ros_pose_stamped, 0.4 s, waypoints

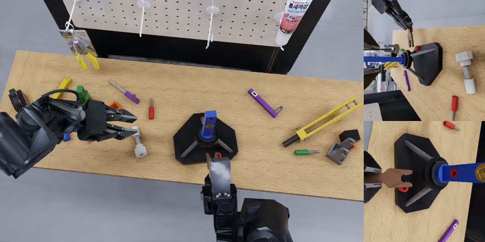R 350 -72 203, 64 9 -76, 18 -98 3, 16. L 429 150 338, 18 -80 -57, 98 22 0, 26. Camera 136 -7 1164, 36 4 -93, 11 -99 0
right_pose: {position: {x: 0.3496, y: -0.0723, z: 0.2034}, orientation: {x: -0.935, y: -0.091, z: -0.342, w: 0.017}}
right_gripper: {position: 0.0159}
left_pose: {position: {x: 0.4288, y: 0.1499, z: 0.3385}, orientation: {x: 0.555, y: 0.692, z: -0.289, w: 0.361}}
left_gripper: {position: 0.0264}

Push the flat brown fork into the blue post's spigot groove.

right_pose: {position: {x: 0.3457, y: -0.0546, z: 0.1974}, orientation: {x: -0.935, y: -0.078, z: -0.344, w: 0.027}}
right_gripper: {position: 0.0000}
left_pose: {position: {x: 0.4289, y: 0.1503, z: 0.3392}, orientation: {x: 0.554, y: 0.693, z: -0.289, w: 0.360}}
left_gripper: {position: 0.0273}
